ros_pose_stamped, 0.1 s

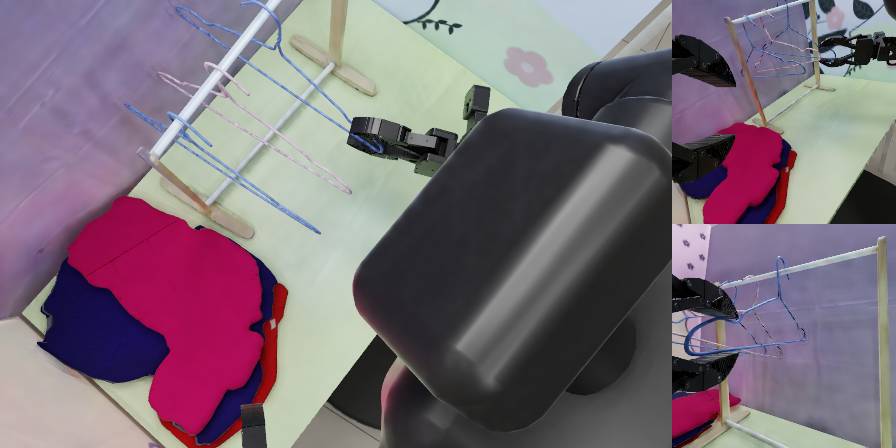R 270 -181 285, 93 36 8, 8 1 -100, 45. L 139 245 356, 62 -53 -59, -26 56 -78, 62. Camera 127 76 1012, 11 -16 -98, -82 -58 0
right_pose: {position: {x: 0.2701, y: -0.1811, z: 0.2847}, orientation: {x: -0.564, y: 0.376, z: -0.423, w: 0.601}}
right_gripper: {position: 0.0449}
left_pose: {position: {x: 0.1391, y: 0.2448, z: 0.3557}, orientation: {x: -0.265, y: 0.850, z: -0.384, w: 0.243}}
left_gripper: {position: 0.0619}

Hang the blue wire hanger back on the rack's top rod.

right_pose: {position: {x: 0.2722, y: -0.1816, z: 0.2776}, orientation: {x: -0.562, y: 0.375, z: -0.424, w: 0.602}}
right_gripper: {position: 0.0000}
left_pose: {position: {x: 0.1389, y: 0.2447, z: 0.3556}, orientation: {x: -0.265, y: 0.850, z: -0.384, w: 0.242}}
left_gripper: {position: 0.0621}
